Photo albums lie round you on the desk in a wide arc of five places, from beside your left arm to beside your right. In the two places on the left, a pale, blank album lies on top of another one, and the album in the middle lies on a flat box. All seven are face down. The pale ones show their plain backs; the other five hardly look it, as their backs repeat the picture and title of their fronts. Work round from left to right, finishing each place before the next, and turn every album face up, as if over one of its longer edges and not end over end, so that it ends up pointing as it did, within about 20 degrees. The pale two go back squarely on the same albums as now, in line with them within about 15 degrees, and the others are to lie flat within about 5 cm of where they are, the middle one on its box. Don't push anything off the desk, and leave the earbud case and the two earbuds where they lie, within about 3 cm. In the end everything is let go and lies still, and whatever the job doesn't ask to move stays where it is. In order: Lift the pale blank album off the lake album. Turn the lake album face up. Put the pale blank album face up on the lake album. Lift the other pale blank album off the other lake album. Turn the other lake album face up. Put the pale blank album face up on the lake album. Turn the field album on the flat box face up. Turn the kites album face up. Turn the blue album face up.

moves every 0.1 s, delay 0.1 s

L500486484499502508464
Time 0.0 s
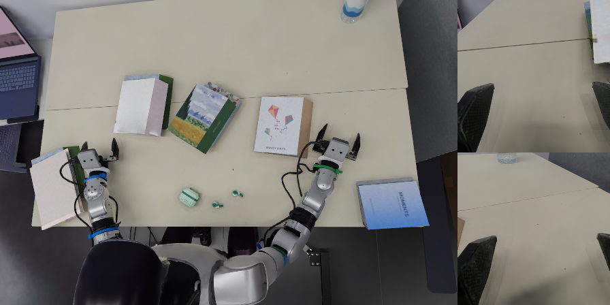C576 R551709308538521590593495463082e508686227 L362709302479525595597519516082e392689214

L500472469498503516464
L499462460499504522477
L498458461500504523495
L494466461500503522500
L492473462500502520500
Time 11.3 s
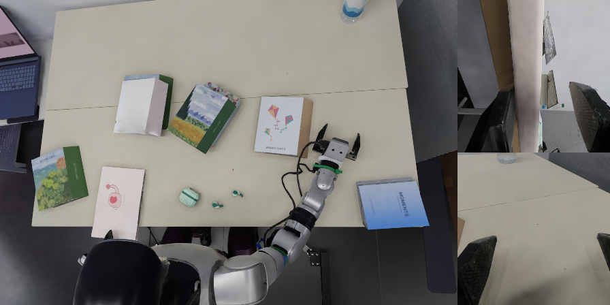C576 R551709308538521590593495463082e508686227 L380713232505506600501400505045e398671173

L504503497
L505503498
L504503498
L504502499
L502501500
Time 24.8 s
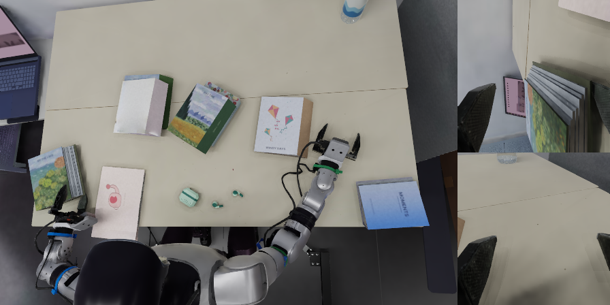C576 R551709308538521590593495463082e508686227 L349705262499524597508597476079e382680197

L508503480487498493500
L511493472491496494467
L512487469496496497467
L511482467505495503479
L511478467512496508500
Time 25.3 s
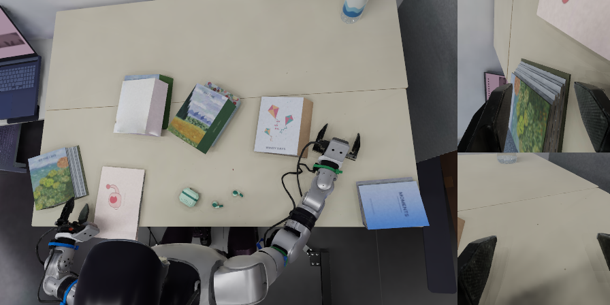C576 R551709308538521590593495463082e508686227 L354706252497535593517592466048e389681190

L509483475511497508500
L512492472506502507500e512492481
L515496467503505506500e507486479
L518501463501506504500
L521504465502507503500
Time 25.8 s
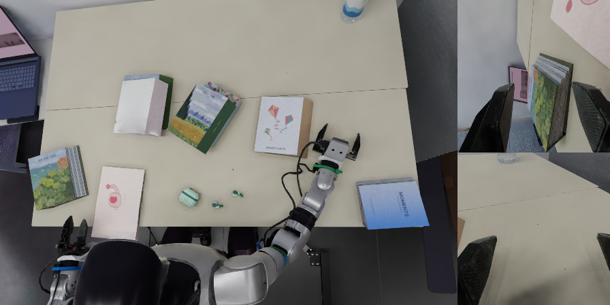C576 R551709308538521590593495463082e508686227 L359700240493521597508597479047e396679181

L521507462501506503500
L522511458499507503500e508476476
L516509468498505502500e504476478
L519515475499505502500
L521518479501505501500
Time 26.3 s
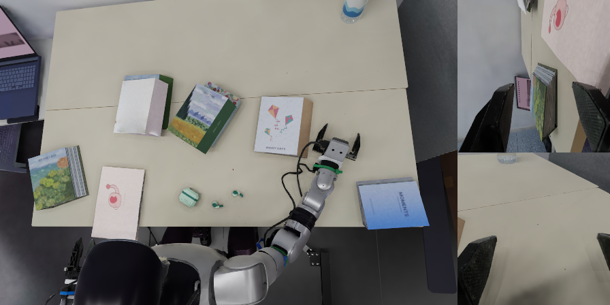C576 R551709308538521590593495463082e508686227 L367701226501517599502599483047e399673174

L522522475499505502500
L518524481497503501500e502491494
L514523488497501500500e501493495
L510520493
L508516494
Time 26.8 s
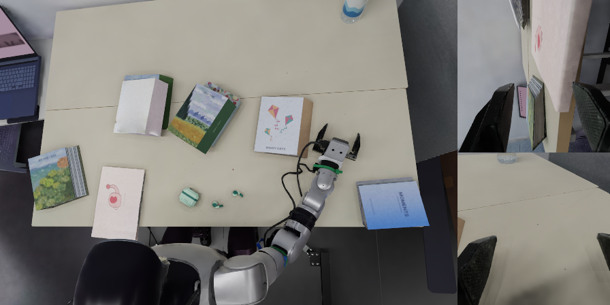C576 R551709308538521590593495463082e508686227 L375709221506515599499599485047e400671172

L507514494497498500500
L507513494496499500500
L506512494496499500500e497494498
L506512494497500499500e493493498
L505511494498499499500
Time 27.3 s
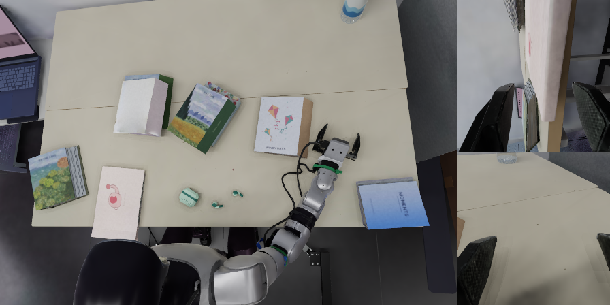C576 R551709308538521590593495463082e508686227 L377712222506515599498599485047e401672173

L505510494498498499500
L503507494497499499500
L502505494497499499500e498496498
L501504494497499499500
L500503494497499499500
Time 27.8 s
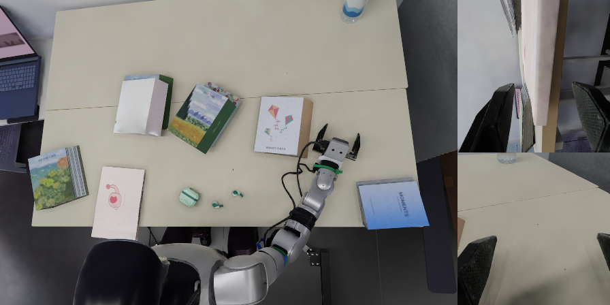C576 R551709308538521590593495463082e508686227 L378715222506514599499599486047e399671173

L500504493497499499500
L500504492496499499500
L501503494
L501502496
hold
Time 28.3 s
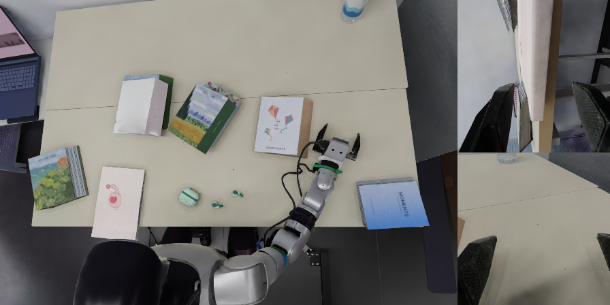C576 R551709308538521590593495463082e508686227 L378716220505517598499599483047e399670172

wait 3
L503500507
L505500514
L504499521
L501498524
L500497526
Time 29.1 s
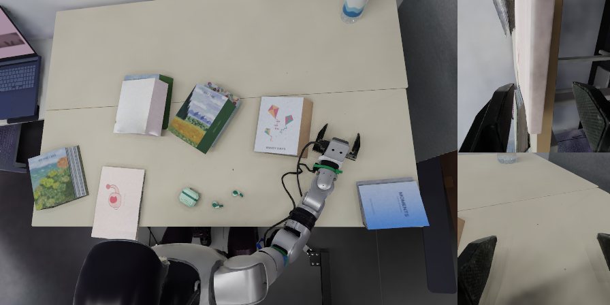C576 R551709308538521590593495463082e508686227 L380716224505519598500598481047e400671172

L500497527e498503503
L499496519502500501460e497501502
L499497511502500501460
L499498505502499501467
L499499504501500501481
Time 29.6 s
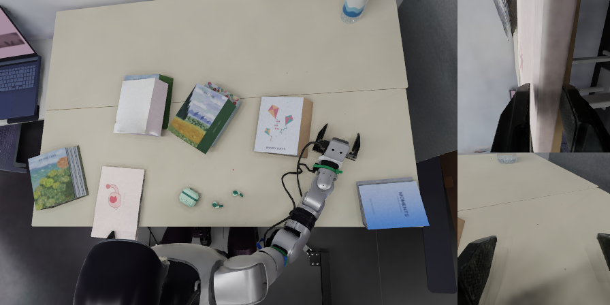C576 R551709308538521590593495463082e508686227 L380716231505518598500598482020e400672173

L499499503501500500481
L500499503501500500481
L498475505508500500490
L496451506514500499490
L496456505513500499490
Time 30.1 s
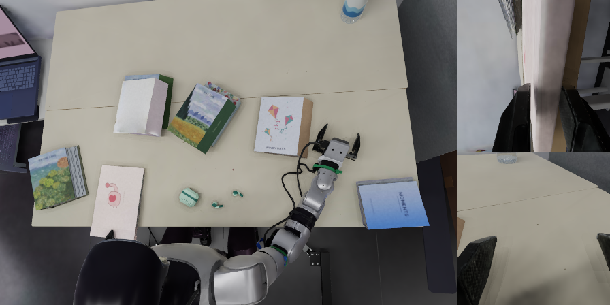C576 R551709308538521590593495463082e508686227 L380712232505514599500599486017e400671172

L496475504508500500484
L497488503505500501484
L498492502503500501484
L498493501503500500490
L498494501
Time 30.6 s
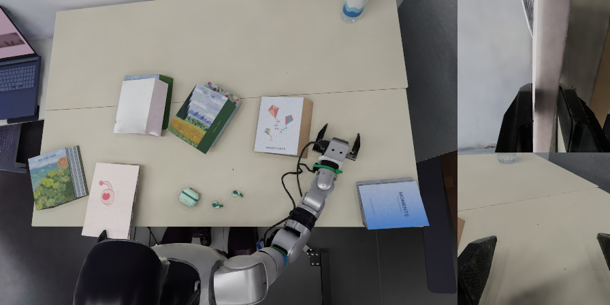C576 R551709308538521590593495463082e508686227 L379705233505507600500600493016e401668170

L498495500
L499497500
hold
hold
hold
